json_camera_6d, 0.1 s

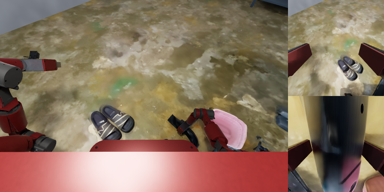R 304 257 1057, -3 54 84, 79 -50 35, 92. L -440 -142 626, -4 -23 97, 100 -2 4, 92. Base. Camera 1048, 0 -56 -83
{"right": {"position": [0.304, 0.257, 1.057], "rotation": [-0.612, -0.675, 0.412, 0.790, -0.505, 0.348], "gripper": 0.092}, "left": {"position": [-0.440, -0.142, 0.626], "rotation": [-0.005, -0.972, -0.233, 0.999, -0.015, 0.042], "gripper": 0.092}, "base": [0.000, 0.000, 0.000]}

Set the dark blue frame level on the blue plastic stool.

{"right": {"position": [0.306, 0.251, 1.054], "rotation": [-0.610, -0.677, 0.411, 0.792, -0.505, 0.343], "gripper": 0.092}, "left": {"position": [-0.440, -0.142, 0.626], "rotation": [-0.005, -0.972, -0.233, 0.999, -0.015, 0.042], "gripper": 0.092}, "base": [0.000, 0.000, 0.001]}
